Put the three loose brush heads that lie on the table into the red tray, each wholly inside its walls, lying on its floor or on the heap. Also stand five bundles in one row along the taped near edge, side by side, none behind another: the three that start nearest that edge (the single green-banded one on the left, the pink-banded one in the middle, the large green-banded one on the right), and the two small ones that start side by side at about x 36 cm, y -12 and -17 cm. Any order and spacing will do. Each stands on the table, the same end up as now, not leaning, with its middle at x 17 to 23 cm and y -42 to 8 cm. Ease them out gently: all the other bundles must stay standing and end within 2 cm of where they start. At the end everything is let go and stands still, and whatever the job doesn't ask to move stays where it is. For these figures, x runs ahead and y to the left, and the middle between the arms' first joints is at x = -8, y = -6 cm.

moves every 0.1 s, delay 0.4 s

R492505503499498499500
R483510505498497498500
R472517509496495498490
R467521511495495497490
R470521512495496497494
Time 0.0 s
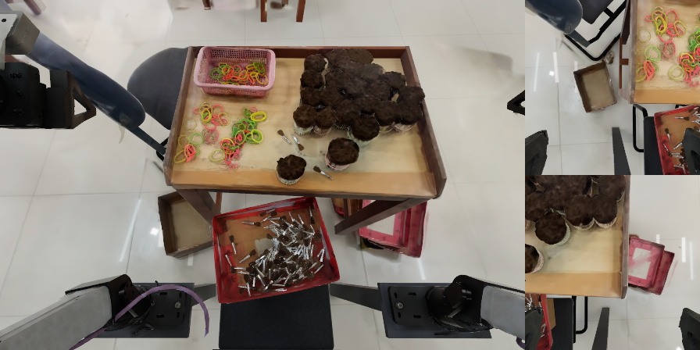C568 R601572304503587549600497499090 L424572305504588547600498496090

R471523513495497496492
R470522514495497496492
R467523514495497496500
R479516511497499497500
R480517510497499497492
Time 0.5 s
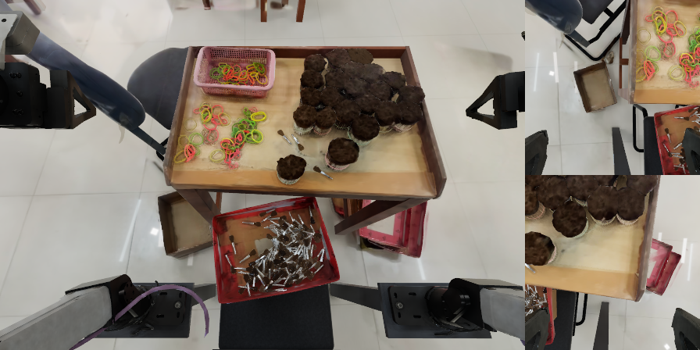C568 R588578307500590544599495510079 L424572305504588547600498496090

R477518510497498497492
R467522512495496496500
R476518509496498497500
R477517510496498497492
R475514511498497497492
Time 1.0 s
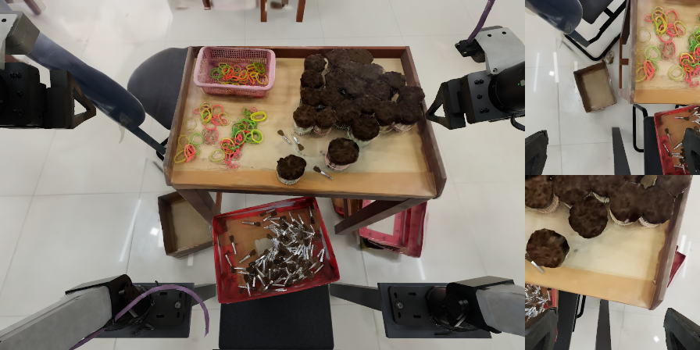C568 R577585311500592539598492518067 L424572305504588547600498496090

R466517513497495497500
R475512511498497498500
R475511512499497498492
R473510513499497498492
R465514515498494498500
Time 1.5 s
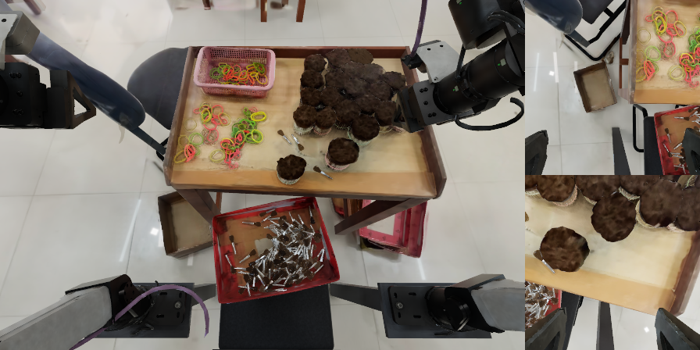C568 R565594315500595532596491526058 L424572305504588547600498496090

R474512512498496498500
R475513510497496498492
R472512511497496499492
R464515513496494498500
R474514507496496498500
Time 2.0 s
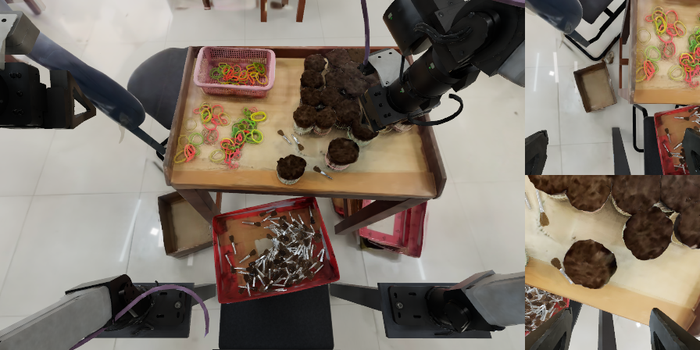C568 R553602319500596527593490534050 L424572305504588547600498496090

R474516505495495498492
R473515505495495498492
R464517509494493499500
R473516503494494499500
R474518500493494498492
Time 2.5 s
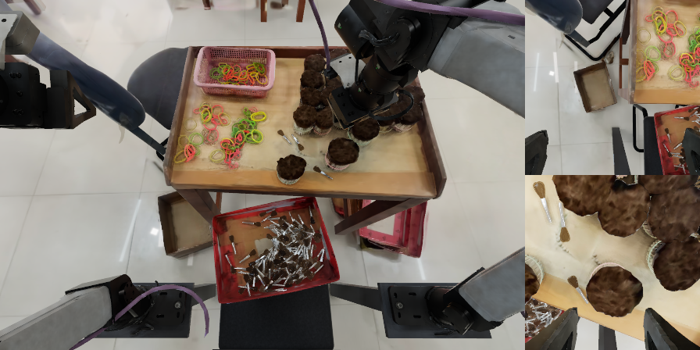C568 R542608324500597523590490542041 L424572305504588547600498496090

R472517501493493498492
R463519506493492499500
R473518500493493498500
R477522496492492497500
R478523496492491497500
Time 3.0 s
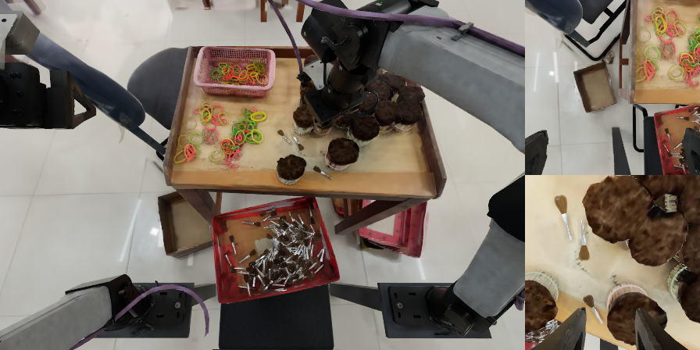C568 R532614329500598520588491547030 L424572305504588547600498496090

R480518498494492498500
R485525496495493498500
R493527493495495498500
R495527495497496499500
R495527495497496499500
